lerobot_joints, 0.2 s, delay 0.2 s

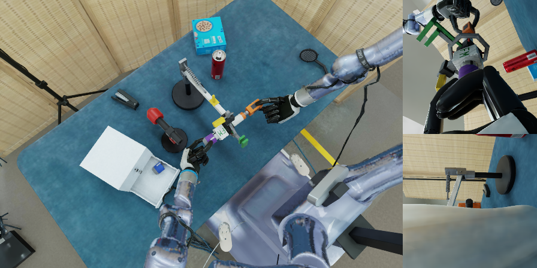R joints 79 -51 -6 -115 25 2 -279, 371 -113 167, 89 45 -8, -5 -7 -100, 29, tips -24 94 113, -42 115 138, -31 76 72, -48 78 65, -63 79 55. L joints -60 -68 7 -93 88 27 232, 387 102 151, 25 -93 28, 58 -9 -81, 36, tips 11 92 117, 31 120 140, 29 79 84, 44 75 72, 59 76 62. Camera 242 261 920, 22 -19 -96, -65 -76 0
{"right_j1.pos": 79.1, "right_j2.pos": -50.9, "right_j3.pos": -5.8, "right_j4.pos": -115.3, "right_j5.pos": 24.7, "right_j6.pos": 2.1, "right_j7.pos": -279.2, "right_grip.pos": 27, "right_thumb_x.pos": -23.7, "right_thumb_y.pos": 93.5, "right_thumb_z.pos": 113.3, "right_index_x.pos": -42.4, "right_index_y.pos": 115.4, "right_index_z.pos": 138.3, "right_middle_x.pos": -30.5, "right_middle_y.pos": 76.3, "right_middle_z.pos": 72.2, "right_ring_x.pos": -47.6, "right_ring_y.pos": 78.1, "right_ring_z.pos": 65.2, "right_little_x.pos": -62.7, "right_little_y.pos": 79.3, "right_little_z.pos": 54.8, "left_j1.pos": -60.4, "left_j2.pos": -67.8, "left_j3.pos": 6.5, "left_j4.pos": -92.6, "left_j5.pos": 88.3, "left_j6.pos": 27.2, "left_j7.pos": 231.7, "left_grip.pos": 34, "left_thumb_x.pos": 10.6, "left_thumb_y.pos": 92.5, "left_thumb_z.pos": 117.3, "left_index_x.pos": 30.8, "left_index_y.pos": 120.4, "left_index_z.pos": 140.1, "left_middle_x.pos": 28.5, "left_middle_y.pos": 79.2, "left_middle_z.pos": 83.8, "left_ring_x.pos": 43.7, "left_ring_y.pos": 74.6, "left_ring_z.pos": 72.3, "left_little_x.pos": 58.9, "left_little_y.pos": 76.4, "left_little_z.pos": 61.9}

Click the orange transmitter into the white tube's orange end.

{"right_j1.pos": 80.0, "right_j2.pos": -51.5, "right_j3.pos": -5.7, "right_j4.pos": -115.4, "right_j5.pos": 25.1, "right_j6.pos": 2.6, "right_j7.pos": -278.8, "right_grip.pos": 0, "right_thumb_x.pos": -23.8, "right_thumb_y.pos": 93.5, "right_thumb_z.pos": 113.4, "right_index_x.pos": -42.4, "right_index_y.pos": 115.4, "right_index_z.pos": 138.3, "right_middle_x.pos": -30.5, "right_middle_y.pos": 76.3, "right_middle_z.pos": 72.2, "right_ring_x.pos": -47.6, "right_ring_y.pos": 78.1, "right_ring_z.pos": 65.2, "right_little_x.pos": -62.7, "right_little_y.pos": 79.4, "right_little_z.pos": 54.7, "left_j1.pos": -60.4, "left_j2.pos": -67.8, "left_j3.pos": 6.5, "left_j4.pos": -92.6, "left_j5.pos": 88.3, "left_j6.pos": 27.2, "left_j7.pos": 231.7, "left_grip.pos": 0, "left_thumb_x.pos": 10.8, "left_thumb_y.pos": 92.3, "left_thumb_z.pos": 117.7, "left_index_x.pos": 30.8, "left_index_y.pos": 120.3, "left_index_z.pos": 140.1, "left_middle_x.pos": 28.5, "left_middle_y.pos": 79.2, "left_middle_z.pos": 83.7, "left_ring_x.pos": 43.7, "left_ring_y.pos": 74.6, "left_ring_z.pos": 72.3, "left_little_x.pos": 58.9, "left_little_y.pos": 76.4, "left_little_z.pos": 61.9}
